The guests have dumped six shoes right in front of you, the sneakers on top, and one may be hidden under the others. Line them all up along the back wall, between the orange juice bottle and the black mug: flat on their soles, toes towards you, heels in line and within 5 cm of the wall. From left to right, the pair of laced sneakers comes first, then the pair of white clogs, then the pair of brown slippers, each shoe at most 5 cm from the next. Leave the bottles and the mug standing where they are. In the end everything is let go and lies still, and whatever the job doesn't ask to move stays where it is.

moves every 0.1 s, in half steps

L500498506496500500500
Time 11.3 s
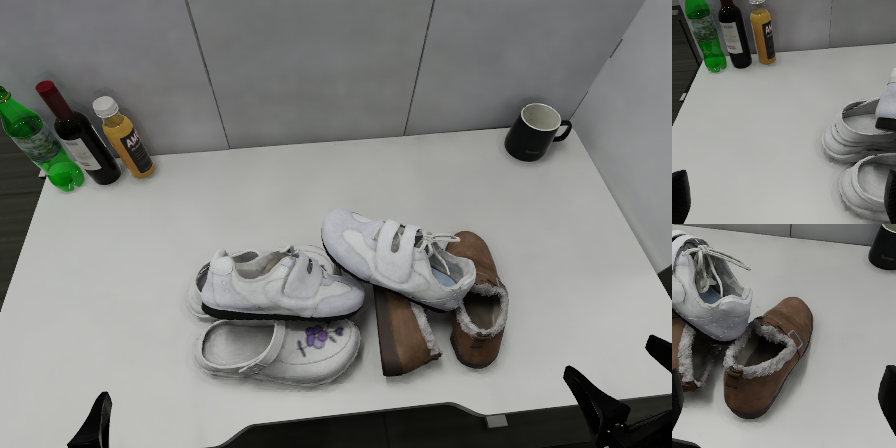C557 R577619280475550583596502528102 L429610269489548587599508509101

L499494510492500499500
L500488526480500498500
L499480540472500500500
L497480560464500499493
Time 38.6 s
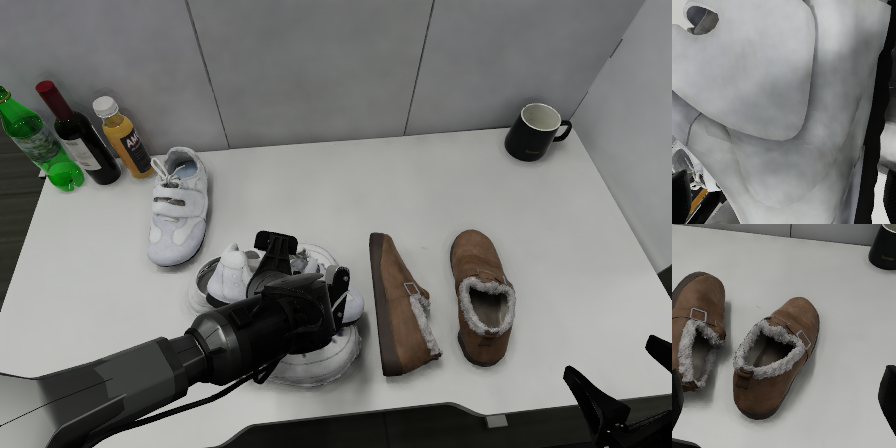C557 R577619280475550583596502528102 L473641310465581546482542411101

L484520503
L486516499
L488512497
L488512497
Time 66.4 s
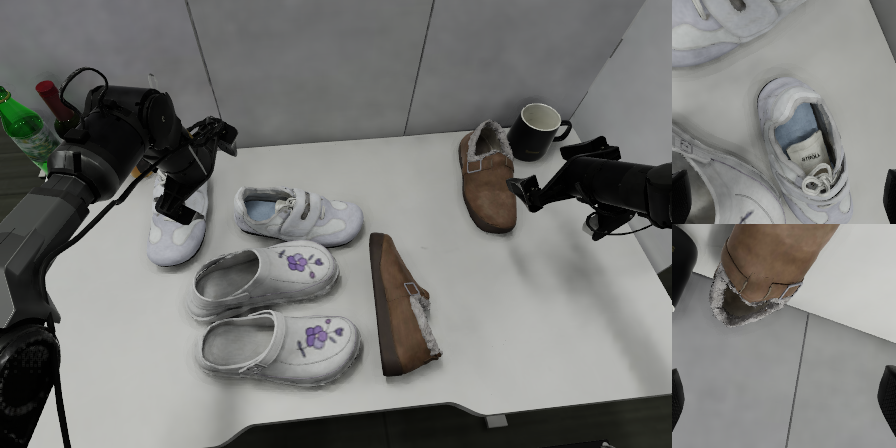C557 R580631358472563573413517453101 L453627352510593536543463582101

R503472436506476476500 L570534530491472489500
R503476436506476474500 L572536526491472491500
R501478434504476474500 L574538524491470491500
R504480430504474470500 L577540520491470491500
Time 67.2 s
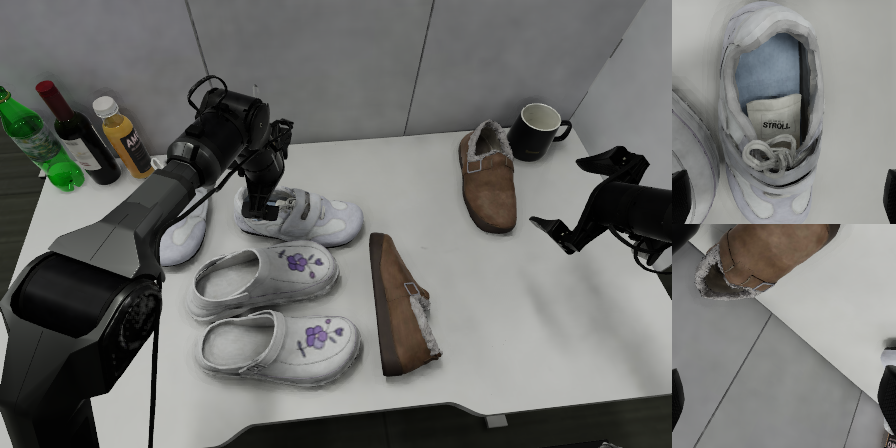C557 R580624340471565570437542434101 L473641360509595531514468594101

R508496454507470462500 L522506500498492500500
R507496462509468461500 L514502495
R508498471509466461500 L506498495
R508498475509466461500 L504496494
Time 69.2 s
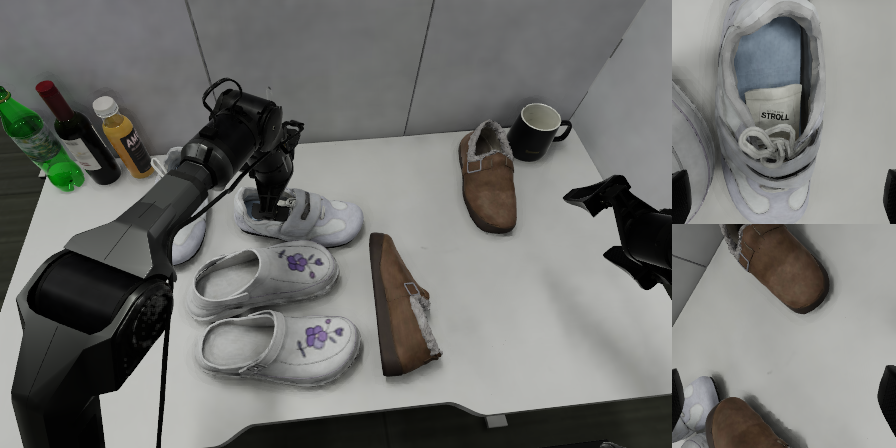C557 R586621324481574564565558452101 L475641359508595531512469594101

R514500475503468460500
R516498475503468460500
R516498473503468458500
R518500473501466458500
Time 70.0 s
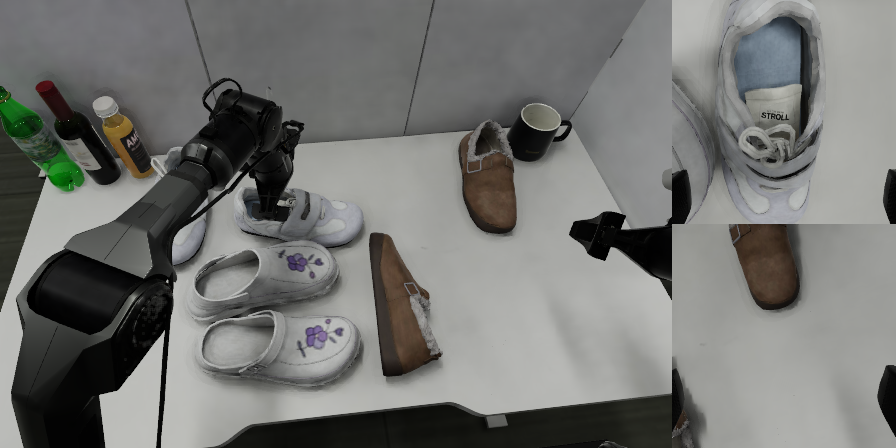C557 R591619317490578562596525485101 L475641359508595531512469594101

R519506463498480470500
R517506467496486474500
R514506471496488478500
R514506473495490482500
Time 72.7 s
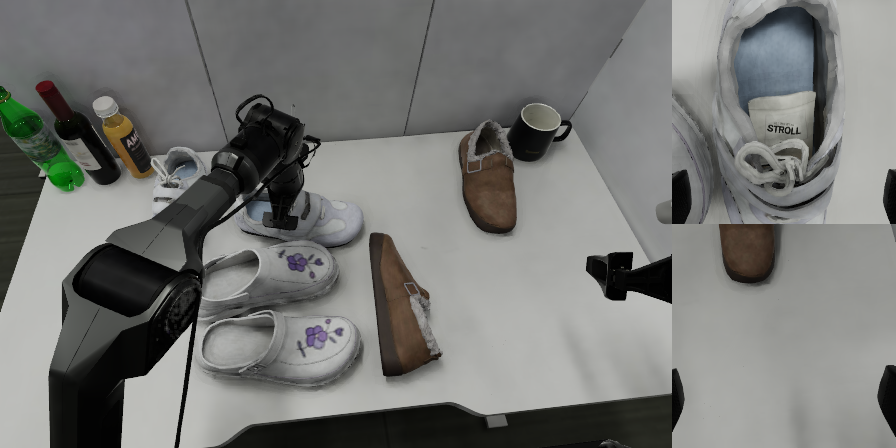C557 R595620309499580560600502499101 L477652361500596527514474595101

L499556512489498507500
L499554510490498505500
L497548510492498503500
L497546510494498504500
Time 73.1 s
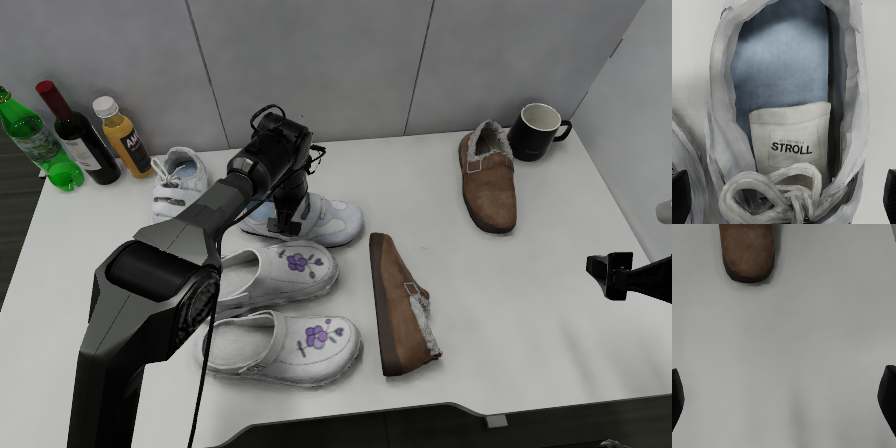C557 R595620309499580560600502499101 L477660362497598522515479597101

L495536510
L495526508
L496516506
L495510508
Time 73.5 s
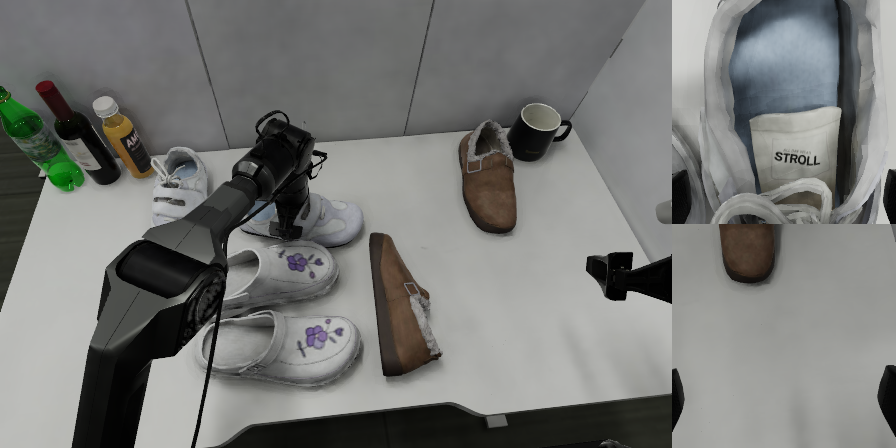C557 R595620309499580560600502499101 L477663362496598520515481597101

L495508508
L495506508
L495506508502500500460
L495506508500500500460
L494508504498498500460
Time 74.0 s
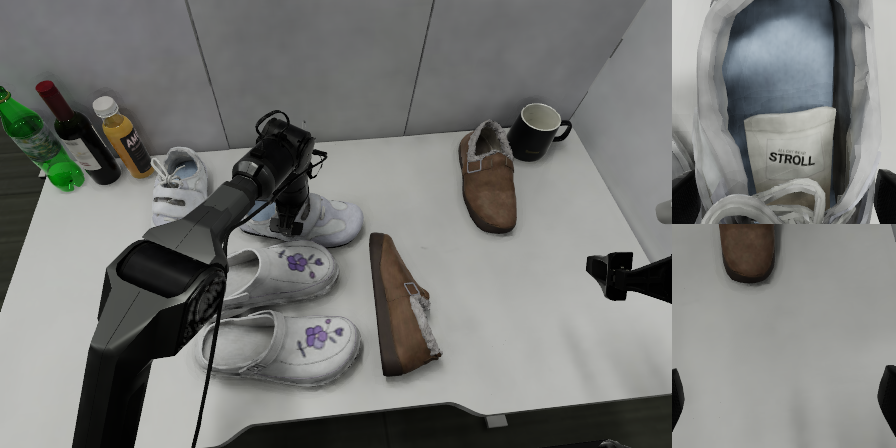C557 R595620309499580560600502499101 L477663363496598521515480597090

L496508504500500500460
L498506500500500500460
L498496500
L498486498502500498490
L498462498506500496490
L498440500513502493490
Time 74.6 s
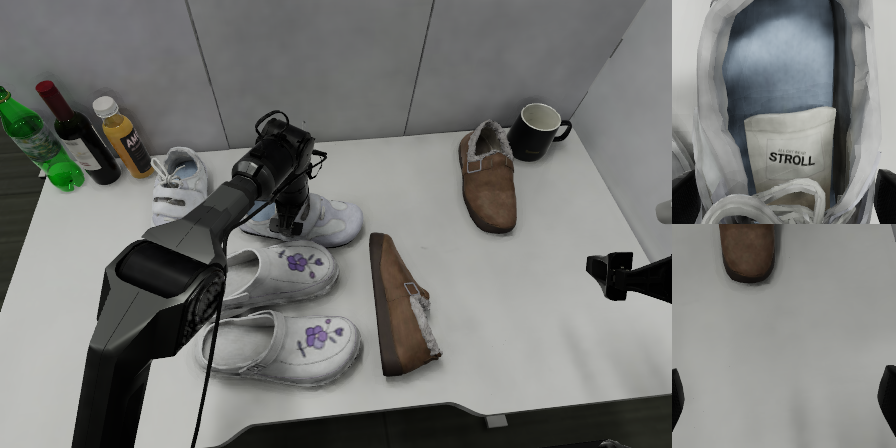C557 R595620309499580560600502499101 L477663362496598521515480597090

L498432500515502493490
L504426506517502491490
L507436513517502491490
L509450513513502493490
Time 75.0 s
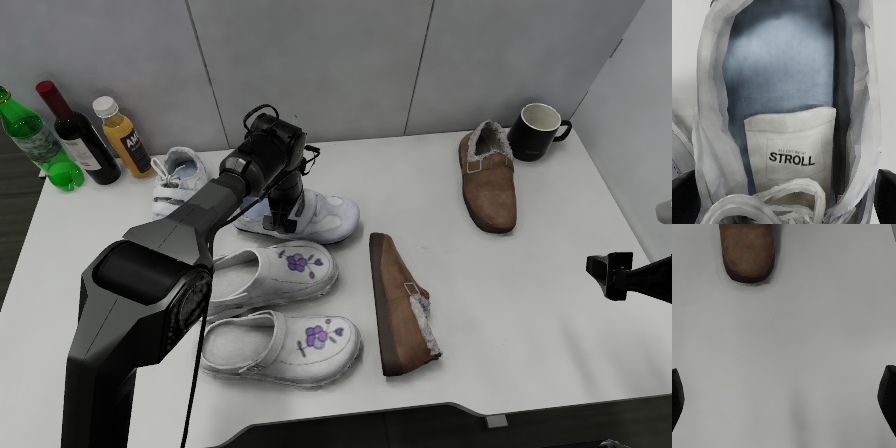C557 R595620309499580560600502499101 L475658361497597523514477596090

L509460511510502495490
L509464509510502495490
L509464509508502495490
L509464509508502495490
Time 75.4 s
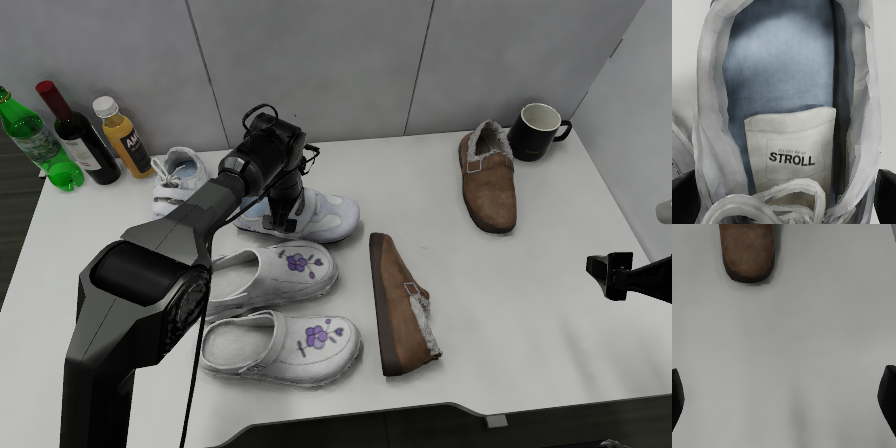C557 R595620309499580560600502499101 L475657361498597524514476596090

L509466509508502497490
L507474509506500496490
L506484504
L504494502
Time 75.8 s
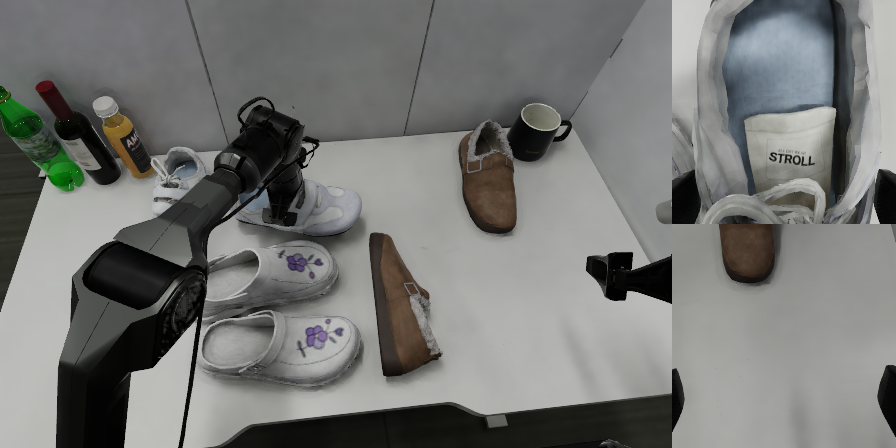C557 R595620309499580560600502499101 L476653363499596527514473595090

hold
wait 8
L498492500502504500490
L496480502504508500490
L487462507506518500490
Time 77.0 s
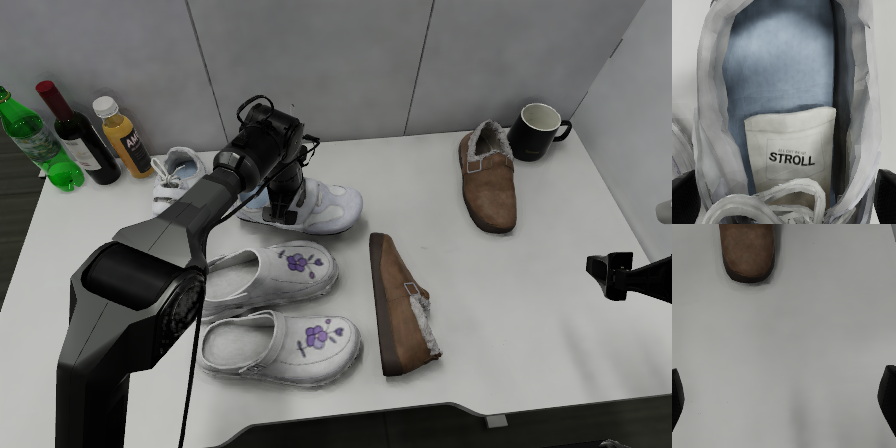C557 R595620309499580560600502499101 L476651363500596528516472595090

L481446511510528503490
L471446516510538505490
L462450519509542507490
L458470523509546509490
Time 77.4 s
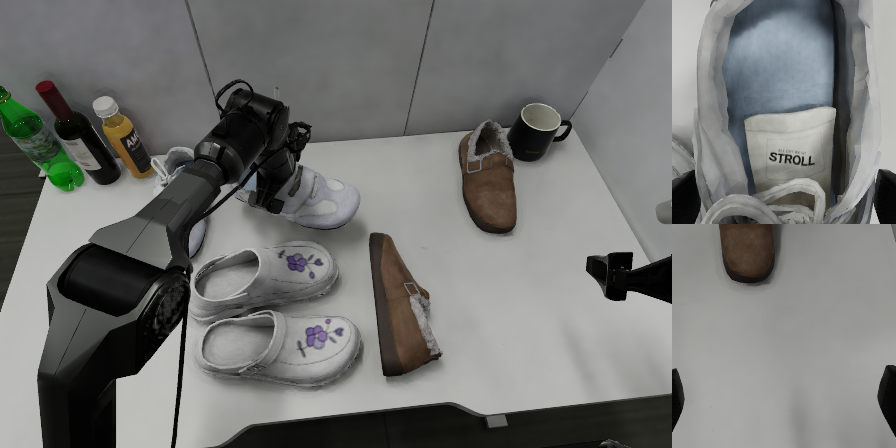C557 R595620309499580560600502499101 L474644365505595532536469588090

L458484525507546511490
L460494525507548513490
L462498527507548513490
L462500527509548513490
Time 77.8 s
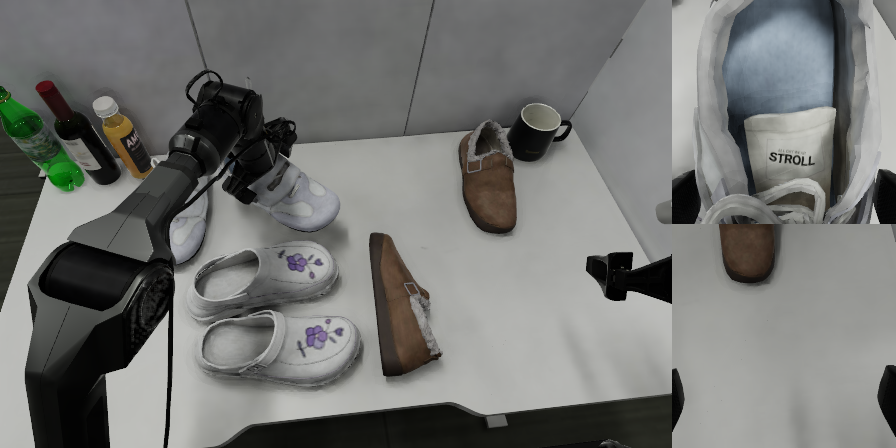C557 R595620309499580560600502499101 L469643368508594532560470574090

L462500527509548513490
L460500525509548511490
L458500523509548511490
L456500523509548511490
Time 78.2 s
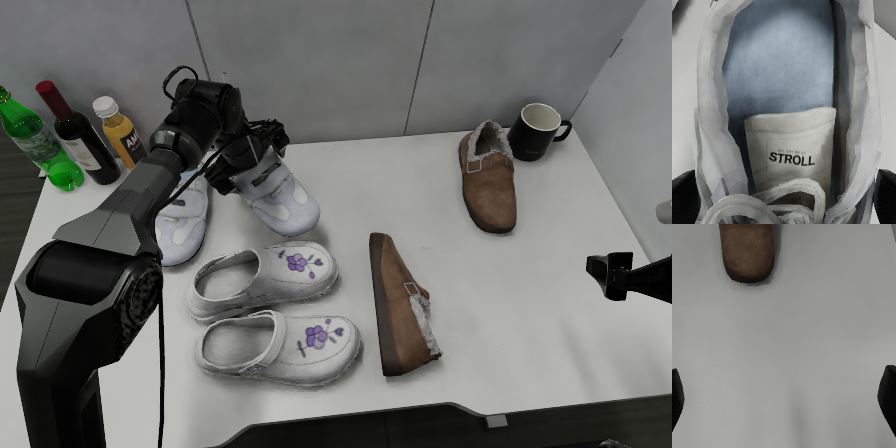C557 R595620309499580560600502499101 L464642371512594532579472554090

L452498522509548513490
L452508520507548513490
L454516520505546512490
L458534519499546512490
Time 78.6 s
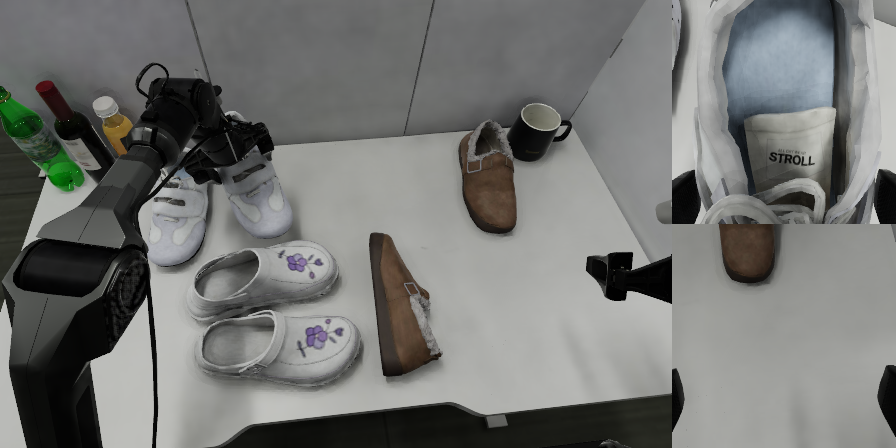C557 R595620309499580560600502499101 L458643374514594531592476530090

L461550517495544512490
L469562512491536507490
L475566506492526505490
L482552503494518504490
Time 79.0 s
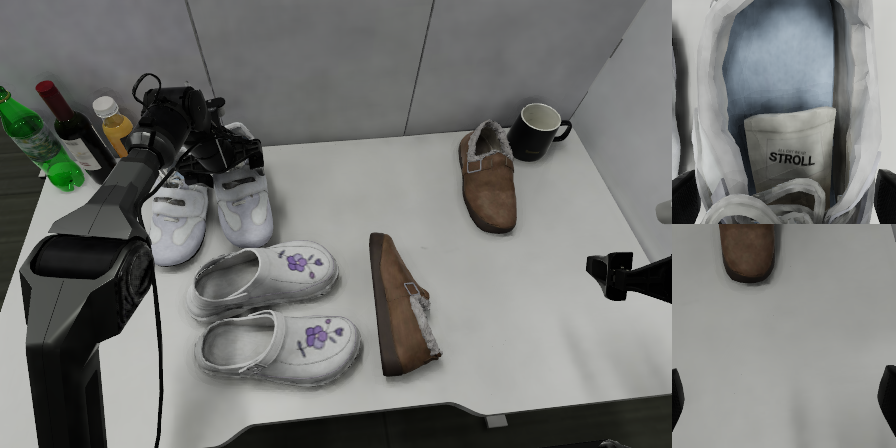C557 R595620309499580560600502499101 L454653375515596524597481512090

L488542505498510502490
L491534509
L493530511
L493530509500500498490
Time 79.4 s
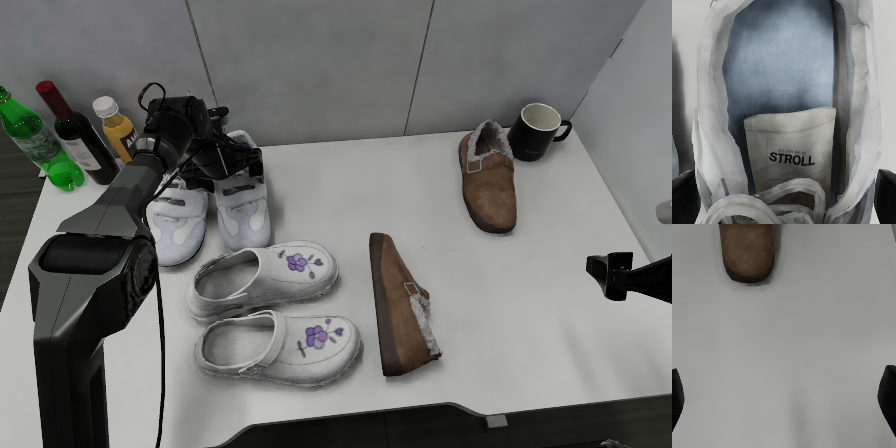C557 R595620309499580560600502499101 L454658376516596523598482508090

L494522505
L493520507
L493516509
L493516513
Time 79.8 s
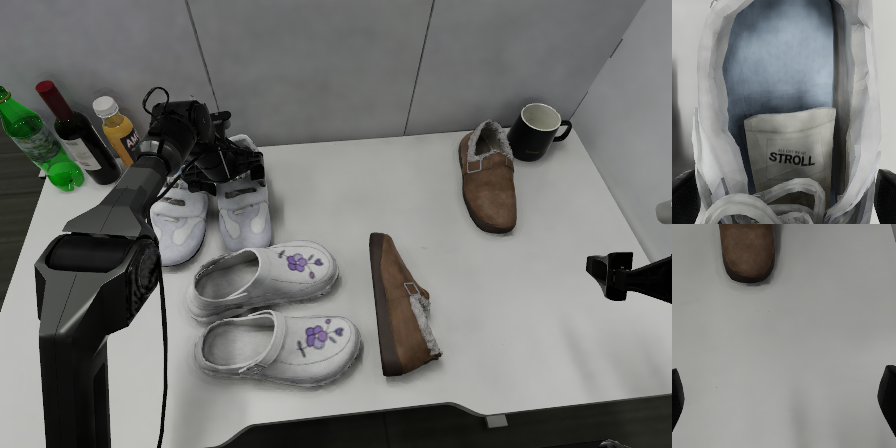C557 R595620309499580560600502499101 L454660376516596522598482508090

L493518511
L493520511
L493522511
L493520511
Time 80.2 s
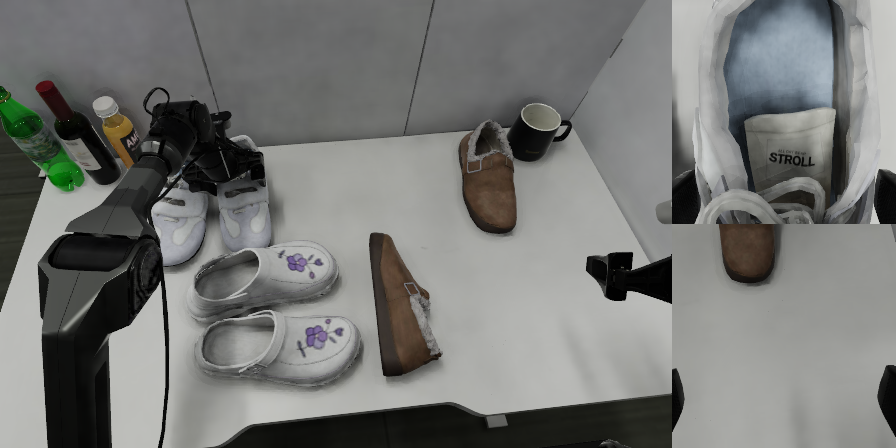C557 R595620309499580560600502499101 L454661376516596522598482508090

L493518509
L491516507
L491516507
L491516507
L491516507
L494514505
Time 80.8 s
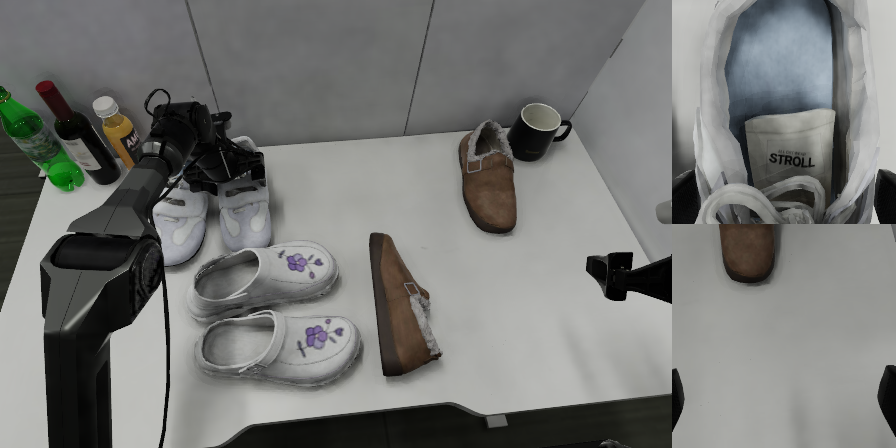C557 R595620309499580560600502499101 L454662377516596522598482508090

L498512504
L498508502
L498506500
L498504498
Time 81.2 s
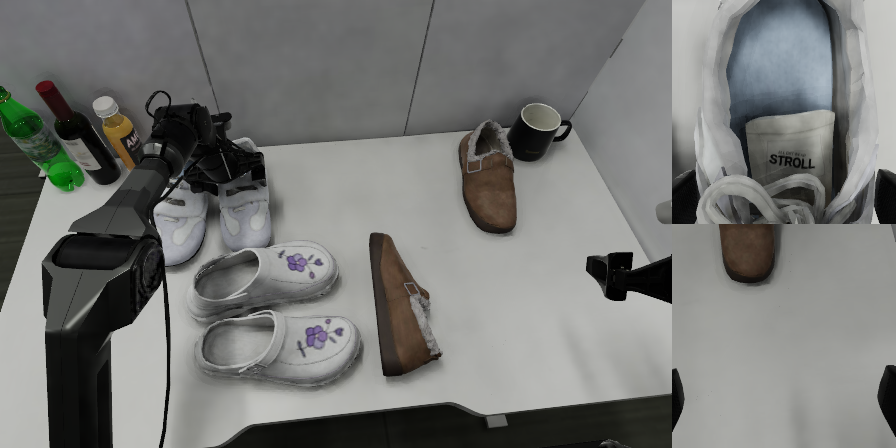C557 R595620309499580560600502499101 L454663378516596523598481508090

L498504498
L498506498498500500514
L498508496498500500512
L498506496498500500510
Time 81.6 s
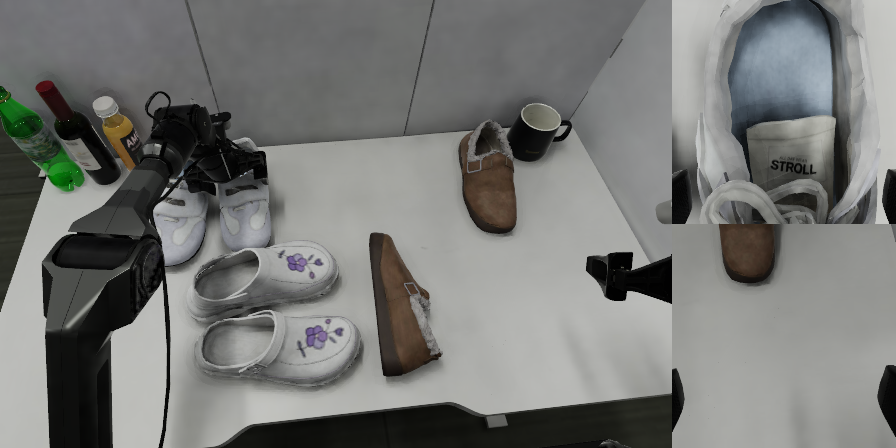C557 R595620309499580560600502499101 L453663379517595525598481508100

L499506490
L501494484494502502500
L500484480494502502500
L494458473494502502500
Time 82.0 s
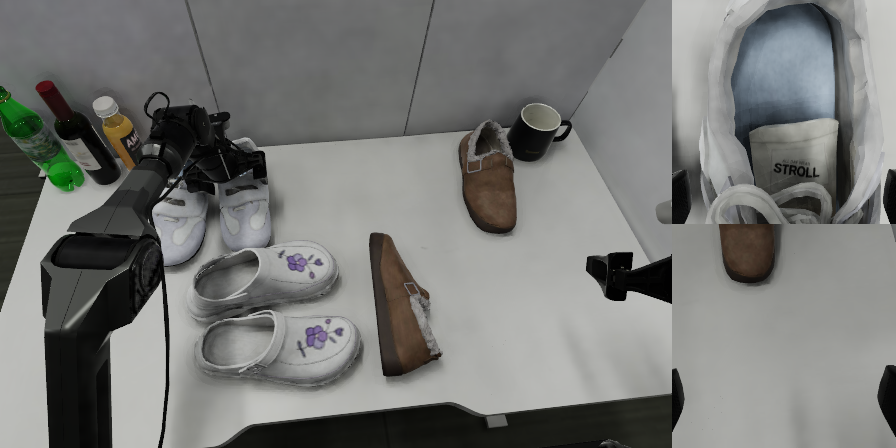C557 R595620309499580560600502499101 L453663379517595525598481508101

L488434469
L465418465498500504500
L445416461501500508500
L425438462503502514500
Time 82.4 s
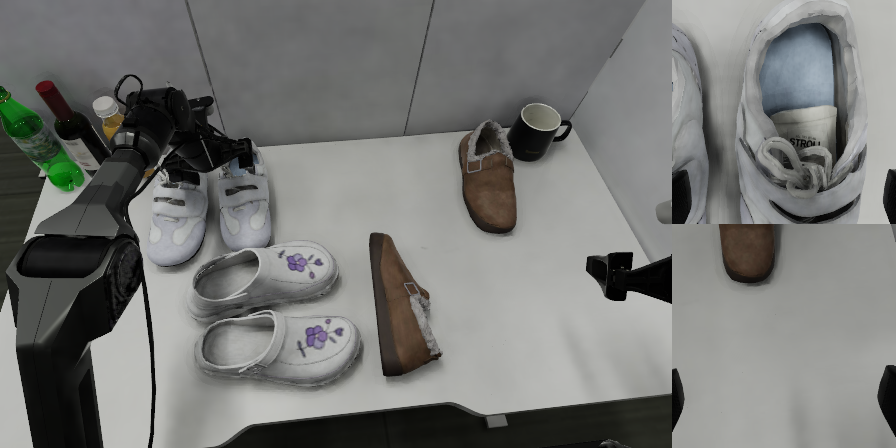C557 R595620309499580560600502499101 L447651376516595528598482508101

L415460465503502518500
L414476471503504518500
L439486479501502514500
L449486480499504512500
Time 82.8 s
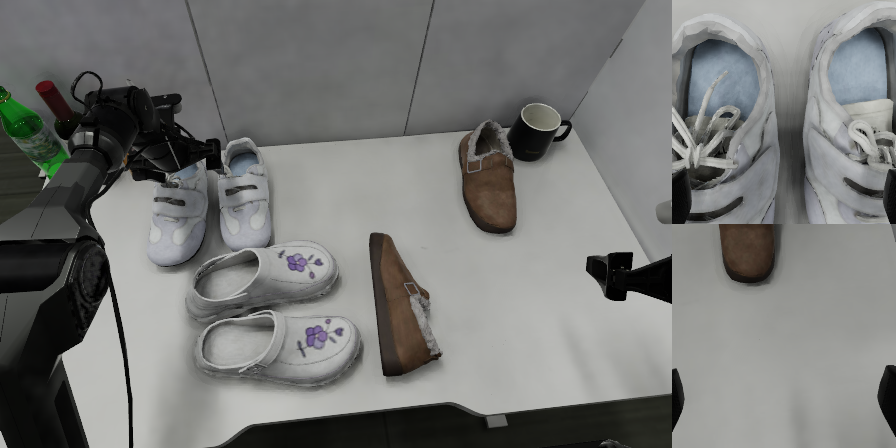C557 R595620309499580560600502499101 L435647373509595531599489507101

L454488478499502512500
L460488477499504512500
L464490479499504512500
L467490481499502510500
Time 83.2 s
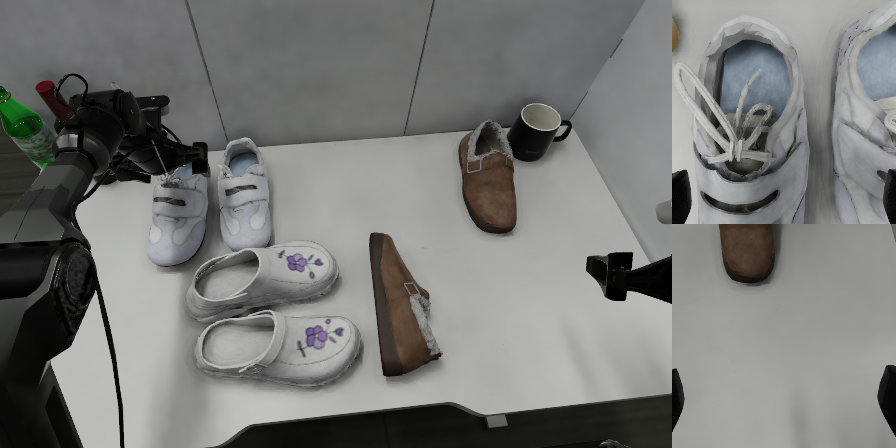C557 R595620309499580560600502499101 L429646372505594532600493504101

L473490484497502508500
L477490484498502506500
L479492482498502506500
L481492482497500508500
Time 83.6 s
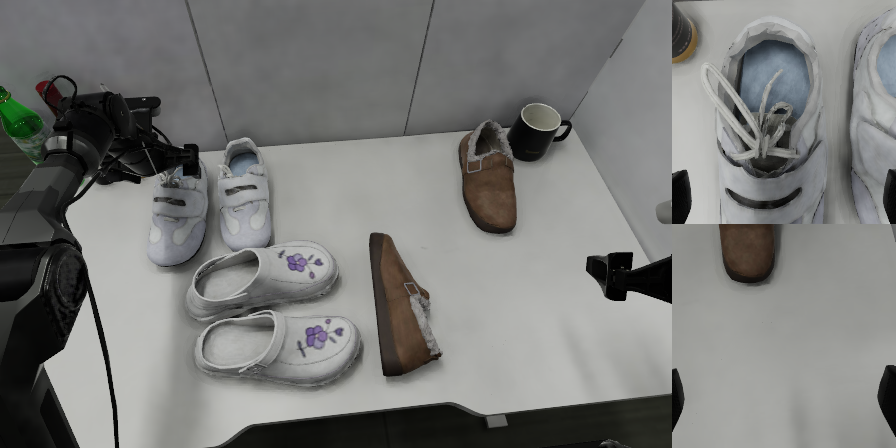C557 R595620309499580560600502499101 L425646371503594533600495504101

L481492482497500508500
L485492483498500506500
L489492485
L495492486
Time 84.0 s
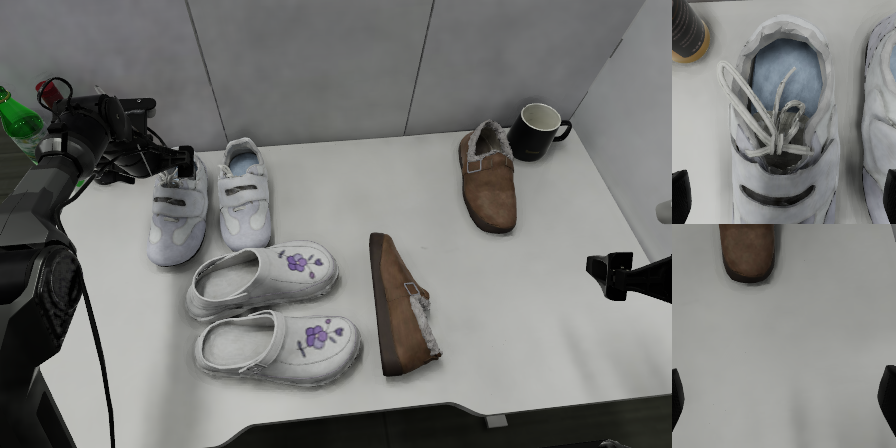C557 R595620309499580560600502499101 L423646371501594534600497504101

L497492488
L499494488
L499494488494502504500
L499496488
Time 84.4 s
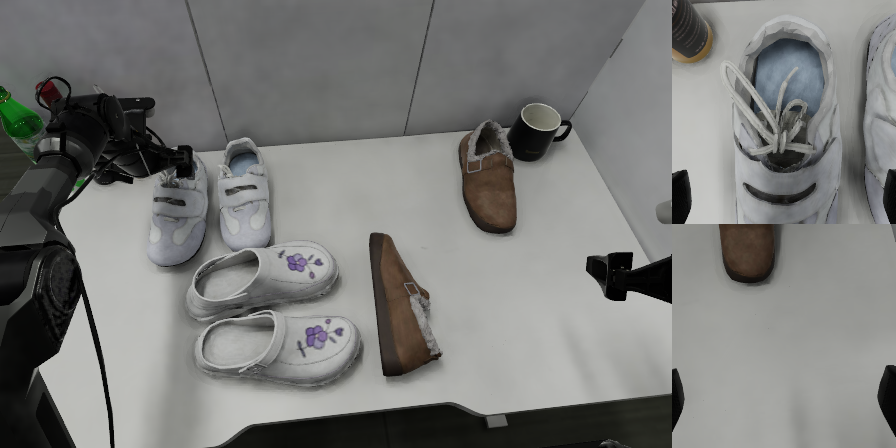C557 R595620309499580560600502499101 L423645370501594533600498504101

L501498490
L500496496
L500494500
L500496500
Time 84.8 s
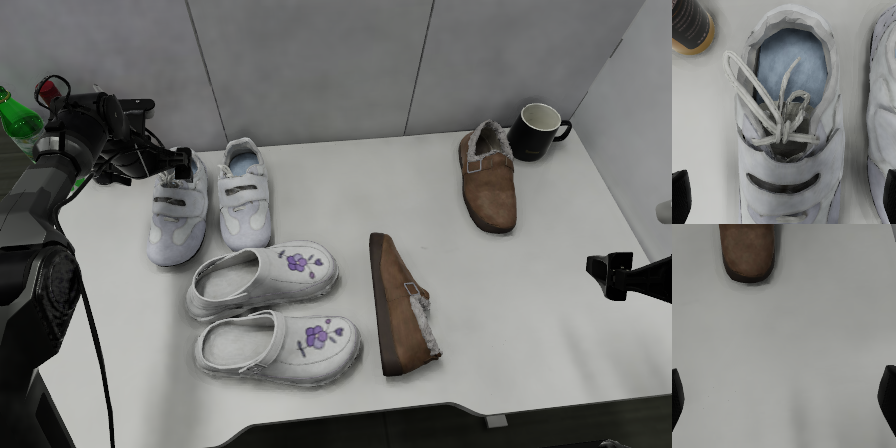C557 R595620309499580560600502499101 L423645369500595532600499503101

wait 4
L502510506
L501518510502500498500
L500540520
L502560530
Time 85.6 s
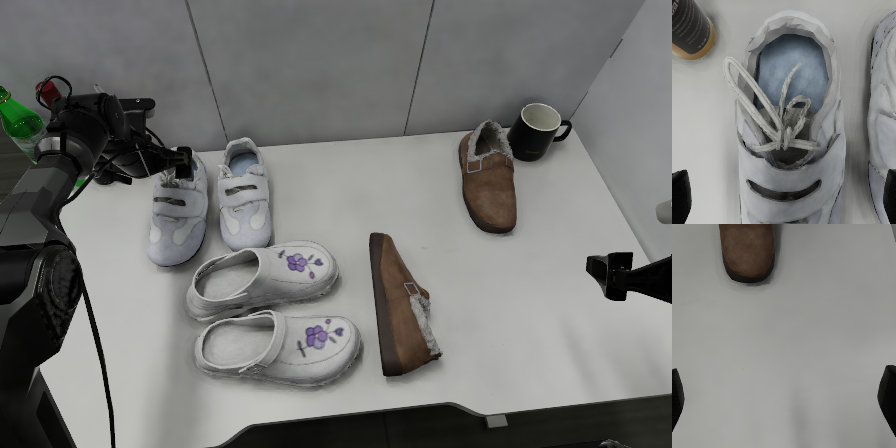C557 R595620309499580560600502499101 L423647370500595533600499503101

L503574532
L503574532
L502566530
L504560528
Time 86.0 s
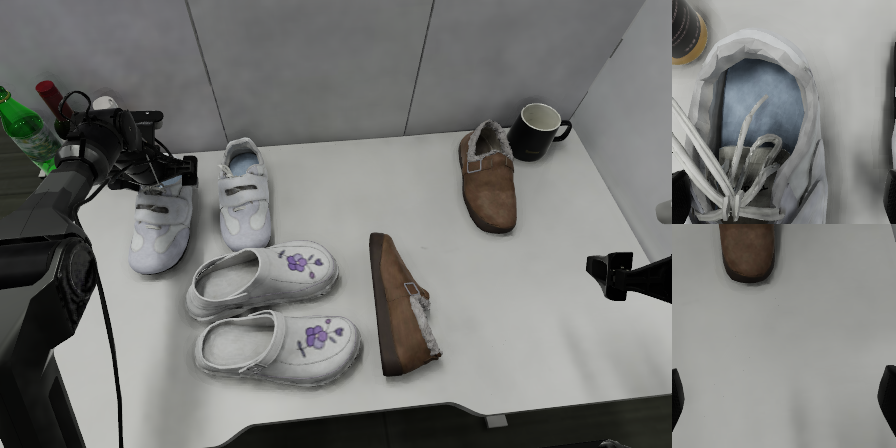C557 R595620309499580560600502499101 L421656374499595533600500504101

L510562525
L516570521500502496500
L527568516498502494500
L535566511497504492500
